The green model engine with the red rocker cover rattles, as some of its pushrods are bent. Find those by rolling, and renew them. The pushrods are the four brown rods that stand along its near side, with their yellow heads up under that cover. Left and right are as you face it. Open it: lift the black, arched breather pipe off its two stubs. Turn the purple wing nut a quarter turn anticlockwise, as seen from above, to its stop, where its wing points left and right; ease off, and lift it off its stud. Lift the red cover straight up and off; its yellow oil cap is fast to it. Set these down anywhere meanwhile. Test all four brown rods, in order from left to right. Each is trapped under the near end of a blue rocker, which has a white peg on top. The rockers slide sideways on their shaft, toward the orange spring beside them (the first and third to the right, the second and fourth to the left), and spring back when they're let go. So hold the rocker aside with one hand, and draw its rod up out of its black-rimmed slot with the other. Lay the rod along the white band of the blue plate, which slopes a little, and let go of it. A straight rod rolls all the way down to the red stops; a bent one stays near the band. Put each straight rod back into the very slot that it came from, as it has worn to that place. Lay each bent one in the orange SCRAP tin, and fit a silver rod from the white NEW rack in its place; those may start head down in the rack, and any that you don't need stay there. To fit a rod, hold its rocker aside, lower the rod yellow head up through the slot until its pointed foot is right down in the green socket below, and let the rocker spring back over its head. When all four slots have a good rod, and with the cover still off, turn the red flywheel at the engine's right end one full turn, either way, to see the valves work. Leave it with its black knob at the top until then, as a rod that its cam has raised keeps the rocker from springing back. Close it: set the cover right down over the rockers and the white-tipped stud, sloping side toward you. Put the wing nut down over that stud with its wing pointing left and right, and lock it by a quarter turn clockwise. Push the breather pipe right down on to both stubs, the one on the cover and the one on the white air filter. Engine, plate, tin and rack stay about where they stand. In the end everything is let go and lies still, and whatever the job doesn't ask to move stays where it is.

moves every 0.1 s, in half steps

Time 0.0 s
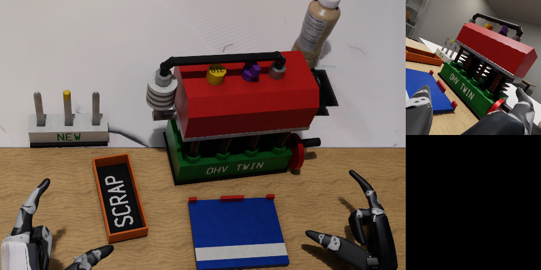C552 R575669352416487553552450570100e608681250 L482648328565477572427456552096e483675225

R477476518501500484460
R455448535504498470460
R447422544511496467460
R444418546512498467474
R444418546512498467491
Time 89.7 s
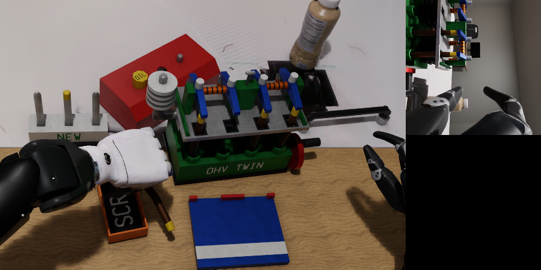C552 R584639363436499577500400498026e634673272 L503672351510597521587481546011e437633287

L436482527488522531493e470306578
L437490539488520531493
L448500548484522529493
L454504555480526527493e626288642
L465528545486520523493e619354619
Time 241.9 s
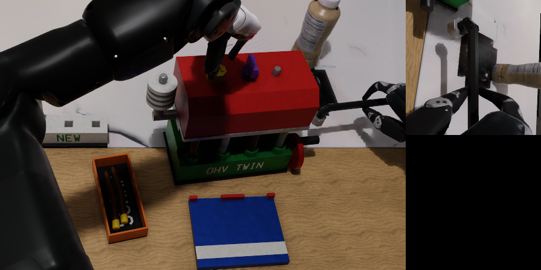C552 R602666406449564557482427566012e645651304 L526628377499600503555498583044e462597322

R504464450500498498492 L477502482
R502452442 L469502480500500498500
R505472458502498498492 L479502484
R499476458 L479508484
R492468449500498498492 L479510480500502498500
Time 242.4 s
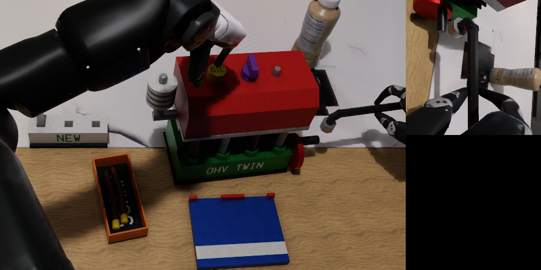C552 R601657395449564557480426564012e652651297 L521629372500600504556497583044e456597319

R485456439504494498492 L476514478e466500477
R493472457 L479510486e475496484
R483480463 L477510486
R465476459500496500492e483526485 L479510482
R450464450504492500492e473534486 L476516478
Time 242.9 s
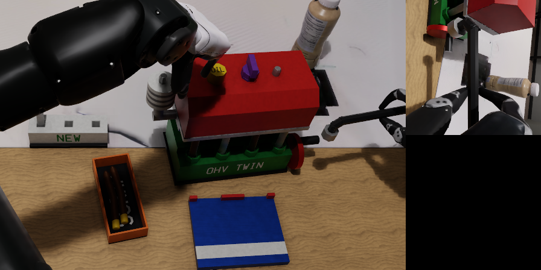C552 R596648385448563557477425562012e654651292 L516631369500600504557496582044e450598315

R462478465502496504492 L481512485
R456480475502496504492 L481514483
R447472482 L481516481502500498500
R431460479504494502492e438534521 L476518478
R445466484504492502492e437538513 L481514485
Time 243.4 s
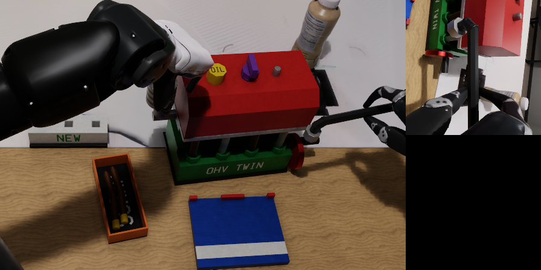C552 R585641379447562557476424560012e646657294 L511634364501600504557496582044e445600310

R441468488502494506492 L481512487
R434468491 L479514484
R425456490504496504492e423520534 L475518482
R442466492504494504492e428524519 L481514489
R440468496502496506492 L483516487e487522485
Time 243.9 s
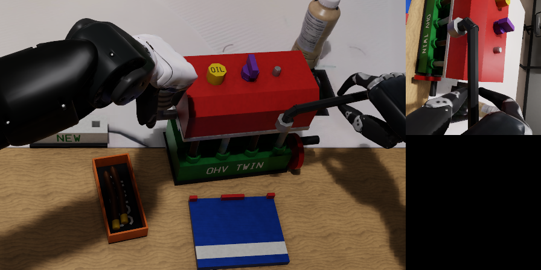C552 R572635378445561556476423559012e631662300 L507637361501600505557496582044e440602306

R436470503 L481516483e485526483
R423460504502498504492e407506537 L478524476
R442470502502496504492e416512518 L483518483
R438472503499496508492 L483518485498498502500
R435476513496502504492 L483518485
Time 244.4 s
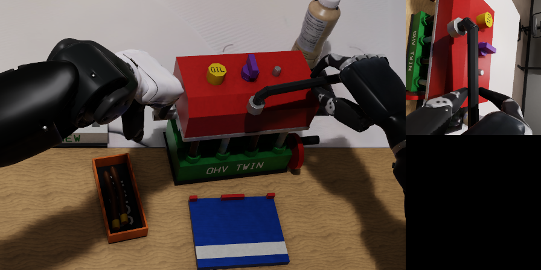C552 R559629380444560557477423560012e615662306 L503641357501600504557497582044e437606302

R423468514e398490526 L479522482
R439472506e409498511 L485516487
R435476505498500506492 L483516485e491526481
R433480513494506502492 L483518483e490528479
R419474514494504502492 L480528476
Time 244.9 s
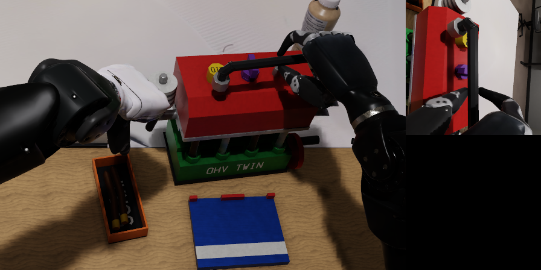C552 R546624384447562558480425563012e596659311 L499645353501600504556496583044e434610297

R437476507e410484499 L483520483
R439480508496502502492e401486489 L483518485500498502500
R433492509492504503492 L485516485
R425492504492500501492 L485518483
R441488506494502502492e423476488 L485516485498498502500e495526484
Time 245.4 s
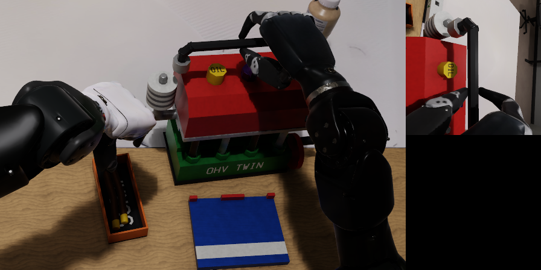C552 R533622387450565557482428567012e579655311 L495649350500600503556497583044e431612293

R460488503e433482483 L489512489e499528488
R468504494 L493514487
R484516495 L495516488
R498524498 L493512489
R500528498 L491508491502498500500
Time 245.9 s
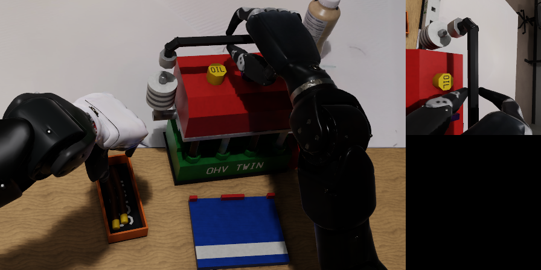C552 R529622387449564557484427567012e571654308 L493652347500600502555498583044e430615290

R498524498e489510481 L491508491
R498522498e487510481 L493508491
R498522498 L492508493e499520490
R498520498 L492506495e501520492
R498514498 L496506494
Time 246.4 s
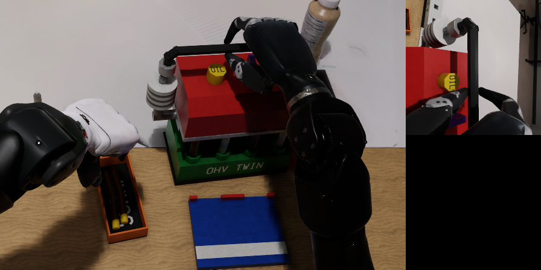C552 R529626388449564557484428567012e571656305 L491654346500600503554498584044e429617287

R498506498 L500504496
R496504498
R496504498
hold
hold
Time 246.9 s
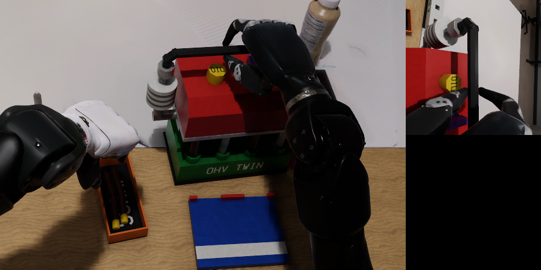C552 R528627387449565557483428567012e570657304 L491654346499600503554498584044e429618287

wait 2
R498504498498502500492
R498510496496504500492
R496516496
R496518498
R498514500
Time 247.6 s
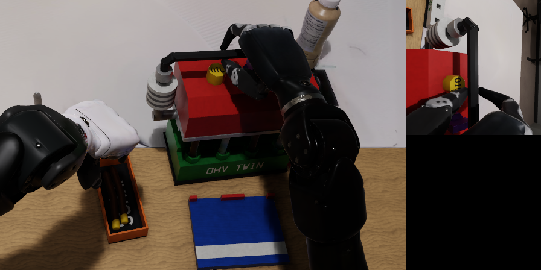C552 R528629387450565557484428568012e570657303 L491654346499600503554498584044e429618287

R500516502
R500520502
R502520502
R502514502
R502510502
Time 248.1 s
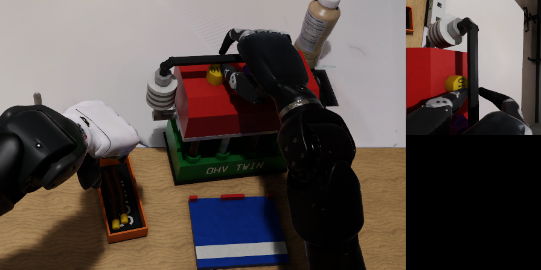C552 R528631387450565557484428568012e570658302 L491654346499600503554498584044e429618287

R500508502
R500508502
R500508502
R500508502
R500508502
R500508500
R500506500
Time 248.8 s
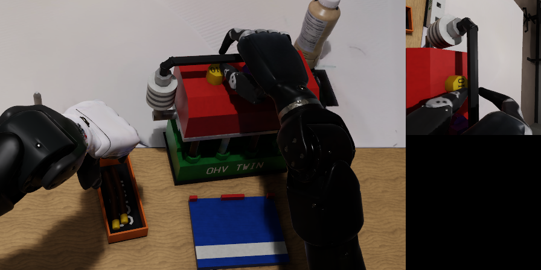C552 R528631387450565557485428568012e570658302 L491654346499600503554498584044e429618287

R500506500
R500504500
R500504500
R500504500
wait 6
R500504500498498498523
R500504500498500498523
R502502500500500500515
R500502498500500500506
hold
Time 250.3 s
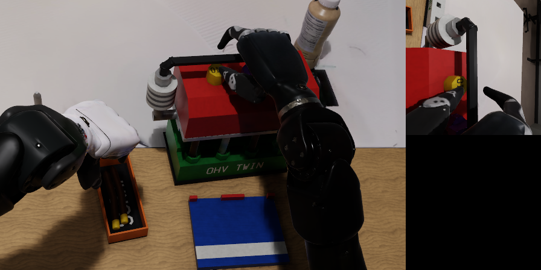C552 R528631388450565557484428568025e570658302 L491654346499600503554498584045e429618287

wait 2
R506496494
R511490489
R515472487
R517452489
R541456489508500501520
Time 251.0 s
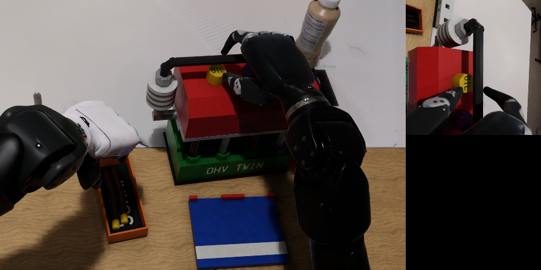C552 R530630385450569553482432571030e571658303 L491654346499600503554498584045e429618287

R565464487514498503519
R581480486514498503510
R561486492510502503500
R561490492510502501500
R563490487510498501500
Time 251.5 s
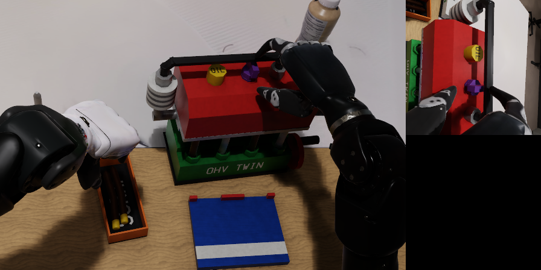C552 R543630381447566553480430568042e581663302 L491654346499600503554498584045e429618287

R581494488510502501500
R559492494510504501500
R556498496508504501500
R561502494508500503500
R578506498510504501500
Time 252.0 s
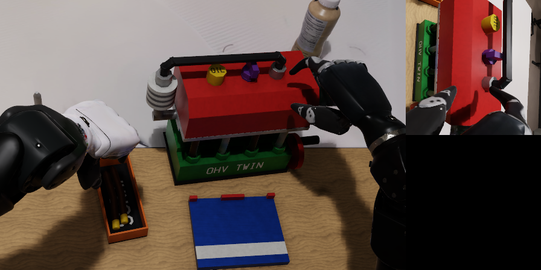C552 R557635380447566553481430568042e592667300 L491654346499600503554498584045e429618287

R558500500508506499500
R554504502508504501500
R556506502508502501500
R574518505506504498500
R552508504508504501500
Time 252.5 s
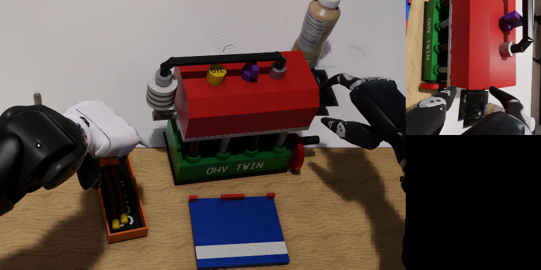C552 R571642380448566554482430569042e603671295 L491654346499600503554498584045e429618287

R552512508506506498500
R552516508506502500500
R562520509506504500500
R548510508506504498500
R538504505
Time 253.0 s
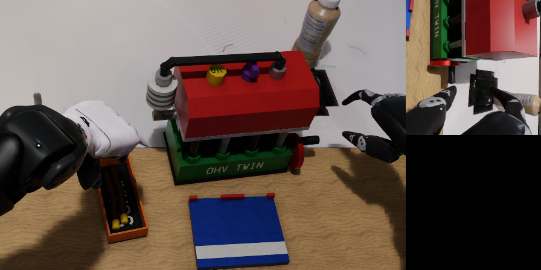C552 R582650381449567554483431570042e611673290 L491654346499600503554498584045e429618287

R532500506506502500500
R532500506506502500500
R524496506506502500500
R520490505508502499500
R514486503508500499500
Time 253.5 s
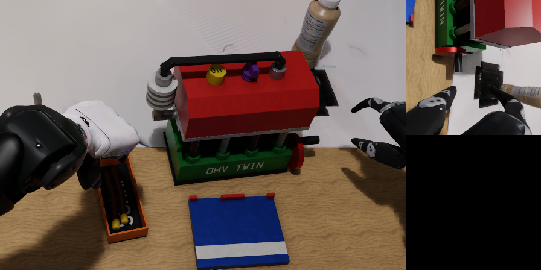C552 R588655382450568553483432571042e615673288 L491654346499600503554498584045e429618287

R512484503508500501500
R512484505508500501500
R512486505508500501500
R512484505508502501500
R506480504510502501500e520496499
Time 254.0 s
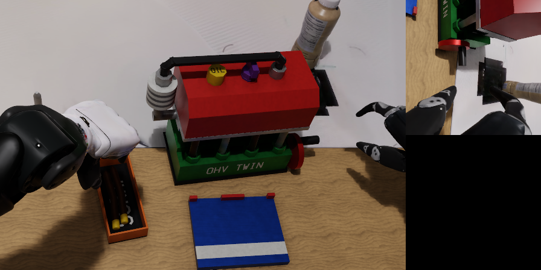C552 R591657383450568553484432572042e617673287 L491654346499600503554498584045e429618287

R500476504510500501500e518496501
R502478502508500499500
R500476504508500501500
R498476504508500501500
R496474504508500501500
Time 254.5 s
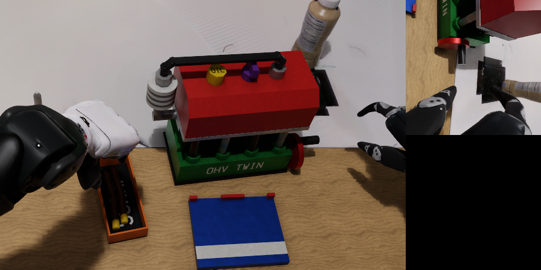C552 R592657383450568554483432571042e619673287 L491654346499600503554498584045e429618287

R498480502506500500500
R498484502
R500492502
R500494500
hold
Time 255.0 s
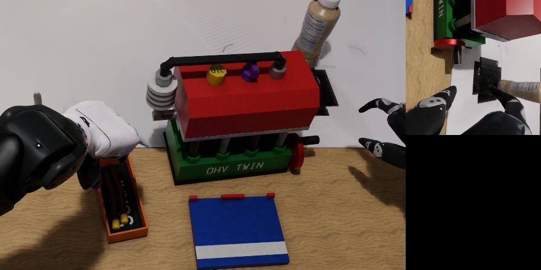C552 R592655383450567555484430569042e619673287 L491654346499600503554498584045e429618287

hold
hold
hold
hold
hold
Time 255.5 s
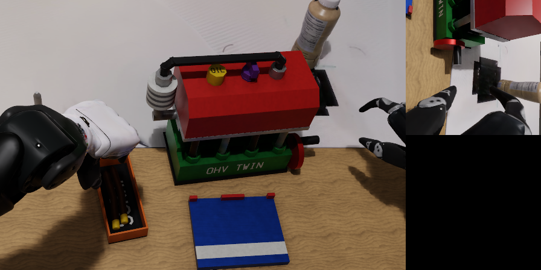C552 R592655383450566555484430569042e619673287 L491654346499600503554498584045e429618287

hold
hold
hold
hold
hold
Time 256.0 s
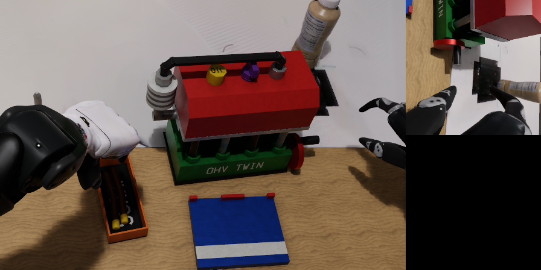C552 R592655383450566555484430569042e619673287 L491654346499600503554498584045e429618287

hold
hold
hold
hold
hold
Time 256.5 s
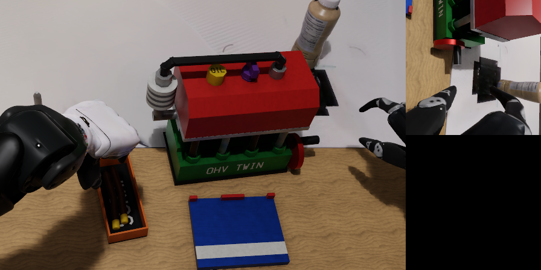C552 R592655383450566555484430569042e619673287 L491654346499600503554498584045e429618287

done
